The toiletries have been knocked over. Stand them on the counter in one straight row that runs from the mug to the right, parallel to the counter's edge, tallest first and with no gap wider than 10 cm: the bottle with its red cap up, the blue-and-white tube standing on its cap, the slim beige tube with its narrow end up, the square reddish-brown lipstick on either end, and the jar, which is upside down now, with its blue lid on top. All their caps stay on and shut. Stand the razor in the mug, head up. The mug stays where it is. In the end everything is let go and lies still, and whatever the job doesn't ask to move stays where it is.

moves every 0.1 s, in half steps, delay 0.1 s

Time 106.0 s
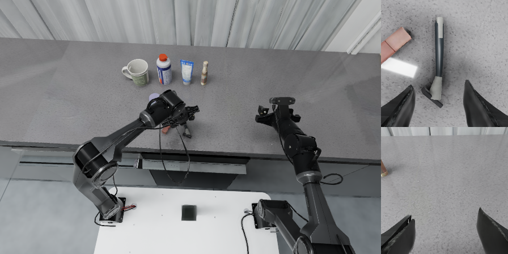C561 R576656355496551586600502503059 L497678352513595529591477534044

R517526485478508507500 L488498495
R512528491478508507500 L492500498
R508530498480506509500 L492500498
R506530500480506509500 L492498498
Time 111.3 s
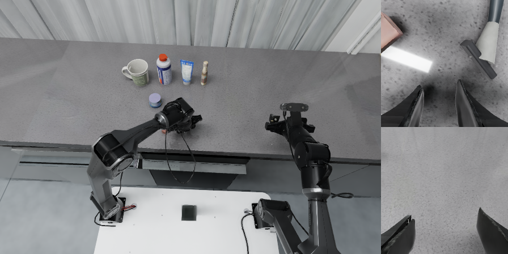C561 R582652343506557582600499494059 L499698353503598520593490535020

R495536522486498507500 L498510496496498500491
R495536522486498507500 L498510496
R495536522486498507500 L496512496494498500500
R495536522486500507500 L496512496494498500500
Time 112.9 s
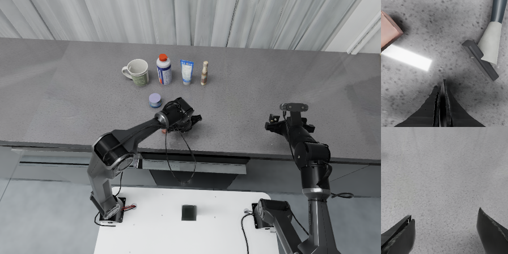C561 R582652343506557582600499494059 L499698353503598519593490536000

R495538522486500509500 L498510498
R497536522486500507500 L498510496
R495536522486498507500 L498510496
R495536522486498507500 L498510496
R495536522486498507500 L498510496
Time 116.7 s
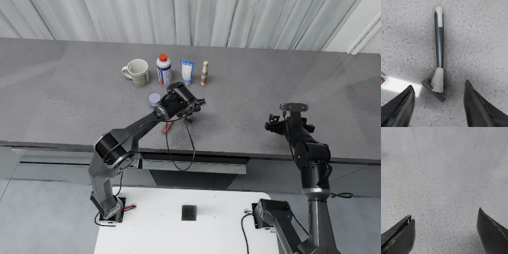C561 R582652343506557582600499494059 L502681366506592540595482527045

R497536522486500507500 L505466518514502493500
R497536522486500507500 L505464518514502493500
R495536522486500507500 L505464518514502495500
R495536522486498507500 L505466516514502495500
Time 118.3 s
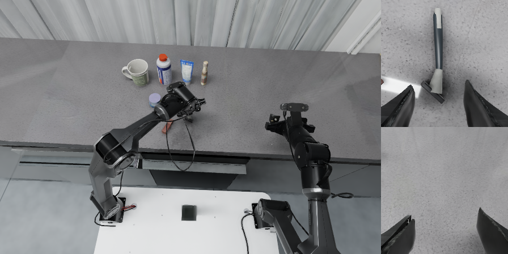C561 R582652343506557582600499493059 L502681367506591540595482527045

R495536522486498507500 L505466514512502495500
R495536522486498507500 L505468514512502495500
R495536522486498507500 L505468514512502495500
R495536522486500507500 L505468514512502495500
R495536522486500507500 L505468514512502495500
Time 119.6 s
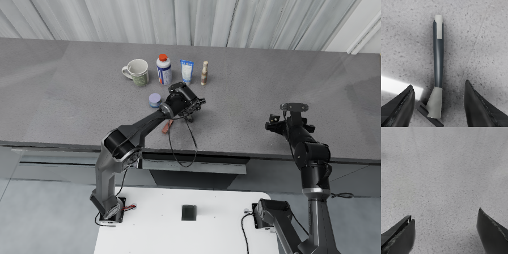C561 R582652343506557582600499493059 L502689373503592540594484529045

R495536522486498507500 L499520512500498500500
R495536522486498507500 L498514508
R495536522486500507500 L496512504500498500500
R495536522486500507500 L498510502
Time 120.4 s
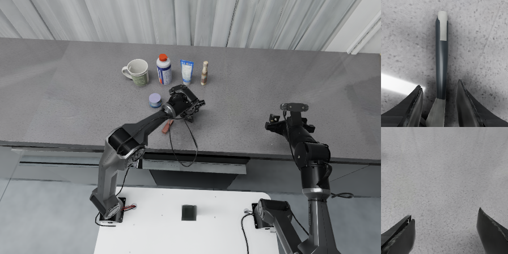C561 R582652343506557582600499494059 L502695374501592538594486531020

R495536522486500507500 L496502496498498500490
R495536522486500507500 L496504496
R495536522486500509500 L496504496
R497536522486500507500 L496502494
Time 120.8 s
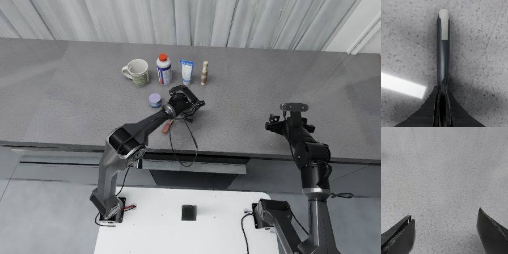C561 R582652343506557582600499493059 L502695374500593538594487531000

R495536522486498507500 L498502494
R495536522486498507500 L496502494
R495536522486498507500 L496502494
R495536522486500507500 L496502496
R495536522486500509500 L496502494
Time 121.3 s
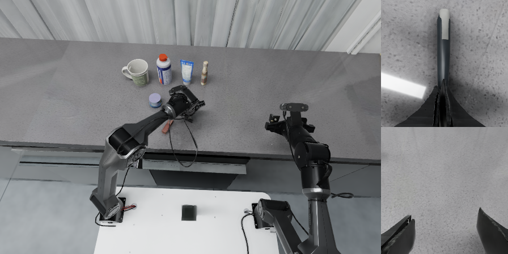C561 R582652343506557582600499494059 L502695374501593538594487531000

R495536522486500509500 L496502494
R495536522486498507500 L496502494
R495536522486498507500 L496502494
R495536522486498507500 L496502494
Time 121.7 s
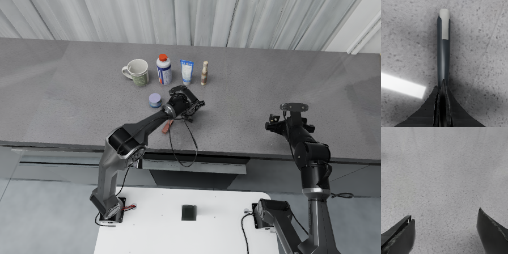C561 R582652343506557582600499494059 L502695374501593538594487531000

R495536522486500507500 L498502496
R497536522486500507500
R495536522486500509500
R497536522486500507500
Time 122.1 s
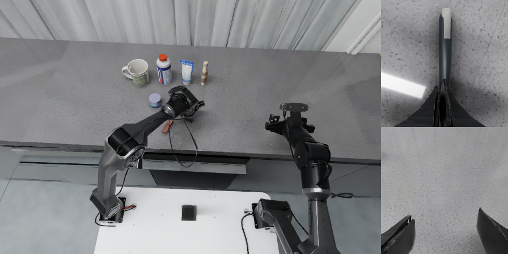C561 R582652343506557582600499494059 L502696374501593538594486532000

R495536522486498507500
R495536522486498507500
R495536522486498507500
R495536522486500507500
R497538522486500509500
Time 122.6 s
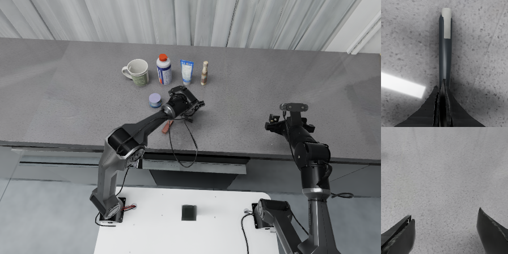C561 R582652343506557582600499494059 L502696374501593538594486532000

R495536522486500509500
R495536522486500507500
R495536522486500507500
R497536522486500507500
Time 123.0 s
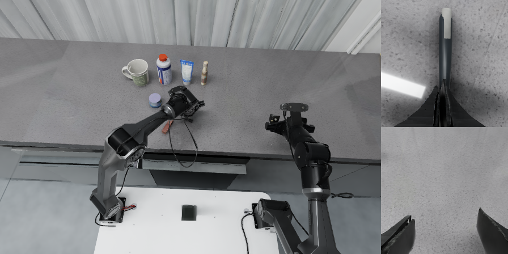C561 R582652343506557582600499493059 L502696374501593538594486532000

R497536522486498507500
R495536522486498507500
R495536522486498507500
R495536522486500507500
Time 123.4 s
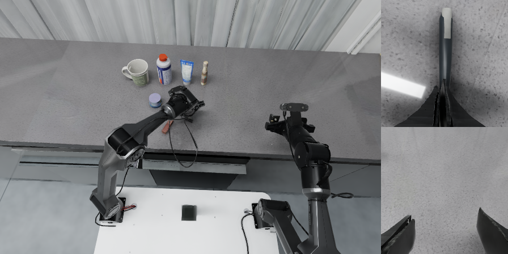C561 R582652343506557582600499494059 L502696373501593538594486532000

R495536522486500507500
R495538522486500509500 L500496502500500500540
R495536522486500507500 L500494502500500500540
R495536522486498507500 L504490506502502498534
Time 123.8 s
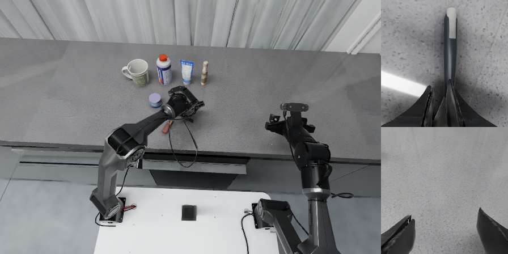C561 R582652343506557582600499493059 L501696373500593537594488533021

R495536522486498507500 L508484510506502498514
R495536522486498507500 L509480512508504496500
R495536522486498507500 L509476514510504496500
R495536522486500507500 L509480512508504496500
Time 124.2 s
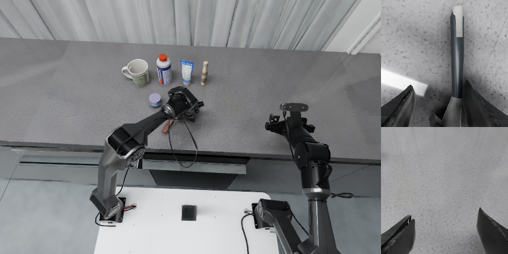C561 R582652343506557582600499494059 L501696373499593536594488533045

R495538522486500507500 L510482510508504496500
R495536522486500509500 L510484510508504496500
R497536522486500507500 L508488510506502496500
R495536522486498507500 L508490510506502498500
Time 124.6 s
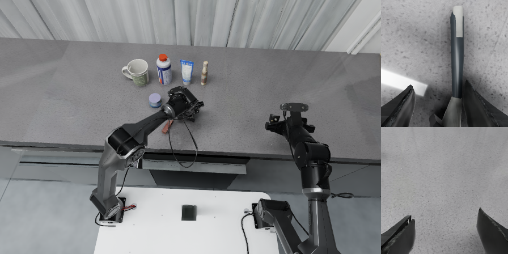C561 R582652343506557582600499493059 L501696373499593536594488533045

R495536522486498507500 L508494510506504498500
R495536522486498507500 L506496508504502498500
R495536522486500507500 L506500506
R495536522486500507500 L506502506502502500500
R495536522486500509500 L506502506
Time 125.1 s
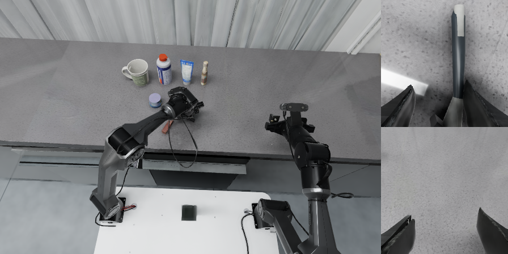C561 R582652343506557582600499494059 L500697373499594535594489533045

R495536522486498507500 L506502506502502500460
R495536522486498507500 L504504504502502500460
R495536522486498507500 L504504504500502500470
R495536522486500507500 L504502504500502500489
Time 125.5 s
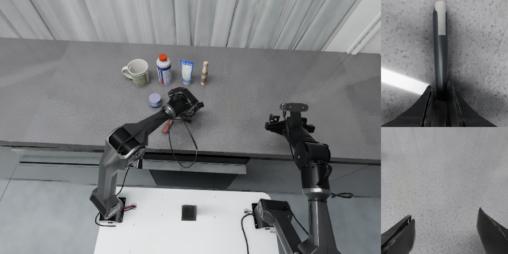C561 R582652343506557582600499494059 L500698373498594535594489533011

R495536522486500509500 L504500504502502500490
R495536522486500509500 L504502502500502500490
R495536522486500507500 L504502502
R495536522486498507500 L504502502
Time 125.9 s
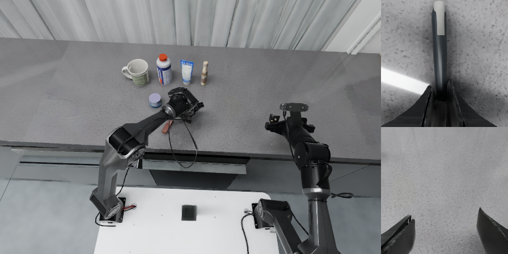C561 R582652343506557582600499494059 L500698373498594535594489533011

R495536522486498507500 L504502502
R495536522486498507500 L504502502
R495536522486500507500 L504504502
R497536522486500507500 L504502502
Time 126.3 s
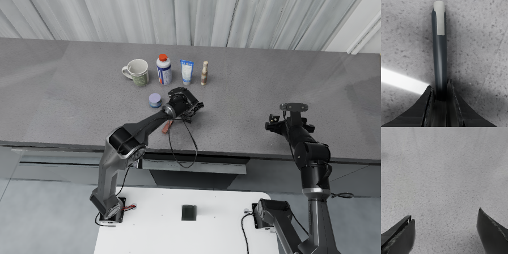C561 R582652343506557582600499494059 L500698373498594535594489533011

R495536522486500507500 L504502502
R497536522486500507500 L504502502
R495536522486498507500 L504502502
R495536522486498507500 L504502502
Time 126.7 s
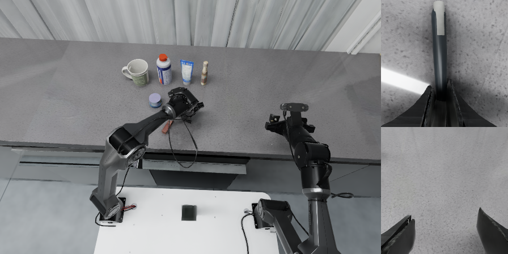C561 R582652343506557582600499493059 L500698373498594535594489533011

R495536522486498507500
R495536522486500507500
R495536522486500507500
R495536522486500509500
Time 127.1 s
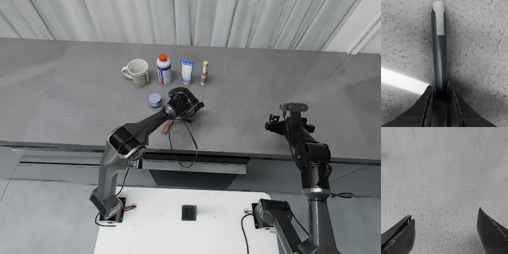C561 R582652343506557582600499494059 L501698373498594535594489533011

R497536522486498507500
R495536522486498507500
R495536522486498507500
R495536522486500507500
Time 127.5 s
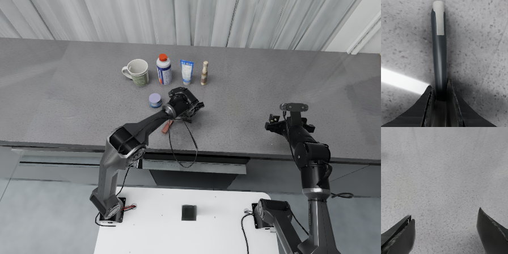C561 R582652343506557582600498494059 L501698373498594535594489533011

R497536522486500507500
R495536522486500509500
R495536522486500507500
R495536522486498507500
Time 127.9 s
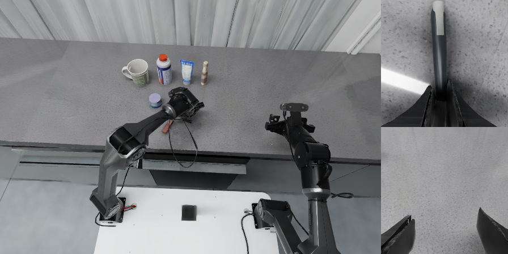C561 R582652343506557582600499494059 L501698373498594535594489533011

R495536522486500507500
R495536522486498507500
R495536522486498509500
R495536522486498507500
R495536522486500507500
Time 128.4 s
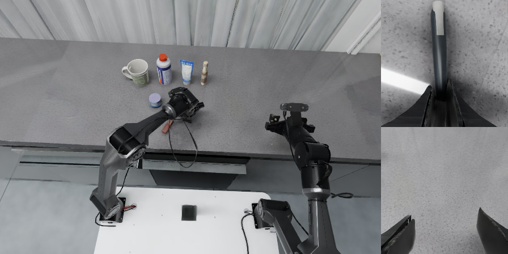C561 R582652343506557582600499494059 L501698373499594535594489533011

R495536522486500507500
R495536522486500507500
R495536522486498507500
R495536522486498507500
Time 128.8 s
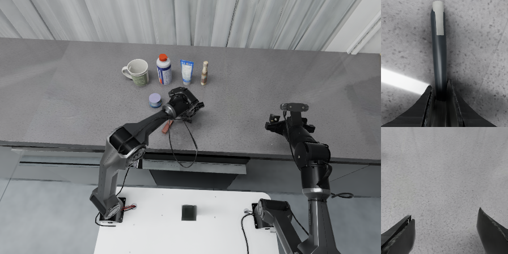C561 R582652343506557582600499493059 L501698373499594535594489533011

R495536522486498507500 L504480508508500496490
R495538522486500507500 L509458518514502491490
R495536522486500507500 L503422522513498485490
R495536522486500509500 L495386524511492481490
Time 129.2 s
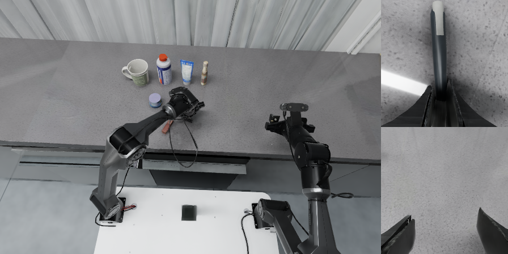C561 R582652343506557582600499494059 L502697374500593536594487532011

R495536522486498507500 L481380531505482472490
R495536522486498507500 L465388532500474464490
R495536522486498507500 L459404532498470460490
R495536522486500507500 L461412532498468458490
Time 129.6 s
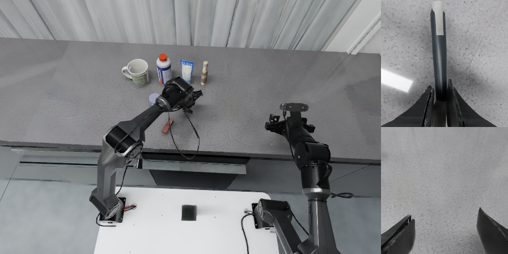C561 R582652343506557582600499494059 L500686379509593536588476541011

R495536522486500507500 L463412532498468456490
R495536522486500509500 L465410530498468454490
R495536522486500507500 L465408530500468452490
R495536522486498507500 L467406529500468452490
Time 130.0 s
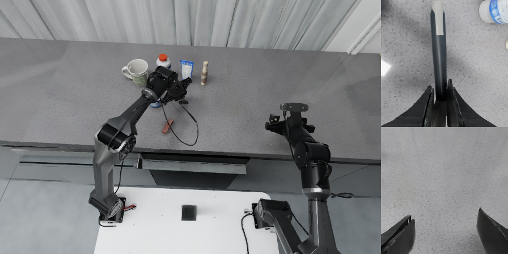C561 R582652343506557582600499493059 L494680385520592534573463557011

R495536522486498507500 L469404529502468452490
R495536522486498507500 L471402529502468450490
R495536522486498507500 L471400527502470450490
R495536522486500507500 L473398527502470450490
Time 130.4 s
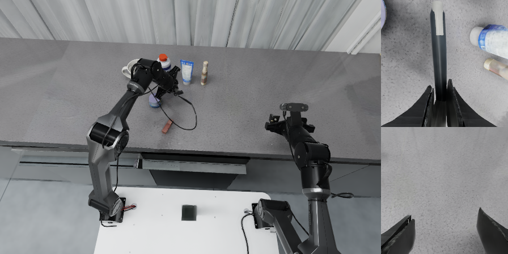C561 R582652343506557582600499494059 L487674390533588535552453571011

R497536522486500509500 L473398527502470450490
R495536522486500509500 L473398525502470448490
R495536522486498507500 L473398523502470448490
R495536522486500507500 L473396525502470448490
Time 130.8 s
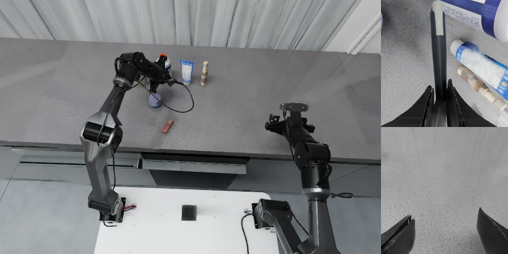C561 R582652343506557582600499494059 L481666396544581538527447581011

R495536522486500507500 L473392525502470446490
R495536522486498507500 L473392527502470446490
R497536522486498507500 L473398527500472446490
R495536522486498507500 L473400527500472446490
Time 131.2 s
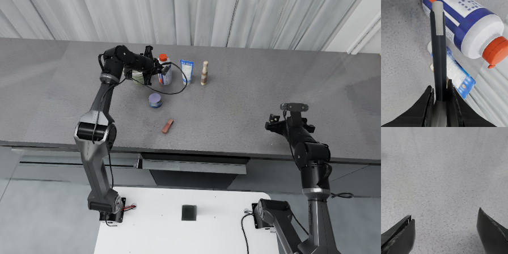C561 R582652343506557582600499493059 L474658402553572545500447585011

R495536522486500507500 L473400527500474444490
R495536522486500507500 L471396527500474444490
R495536522486500509500 L469396527500474444490
R495536522486500507500 L467396527500476444490
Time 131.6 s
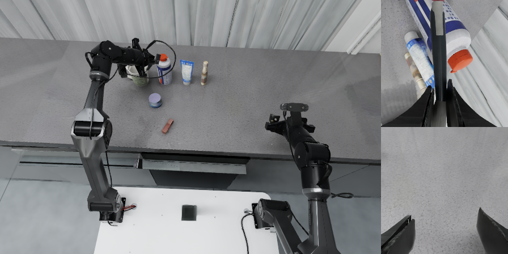C561 R582652343506557582600499493059 L466652409560561551474454585011

R495536522486498507500 L465400528499476442490
R495536522486498507500 L463400528499478442490
R495536522486498507500 L459402528499478442490
R495536522486500507500 L461404524500480444490
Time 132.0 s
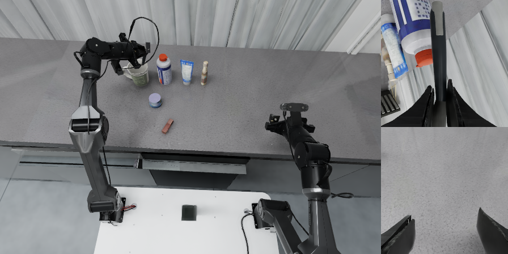C561 R582652343506557582600499494059 L458647417564551558451468581011

R495536522486500507500 L476412509502486454490
R495536522486500507500 L482416503504490460490
R497536522486498507500 L484416501506492462490
R495536522486498507500 L486414499508494464490
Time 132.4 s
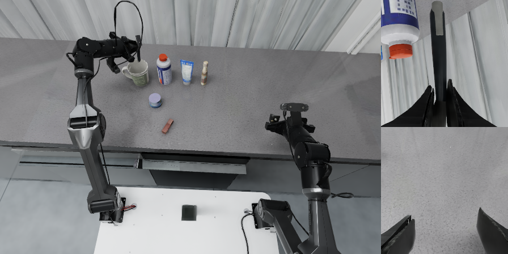C561 R582652343506557582600499493059 L451646422565543562438482577011

R495536522486498507500 L490422496509494468490
R495536522486500507500 L494426494509496474490
R495536522486500509500 L500428492509498476490
R495538522486500509500 L502426492509498478490
